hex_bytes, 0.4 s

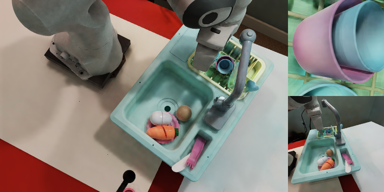R 175 705 334, -5 97 -22, -44 -22 -87, 66. Camera 828, 0 96 28, 100 0 0

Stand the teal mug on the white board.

7FD7F884A8008008001F0
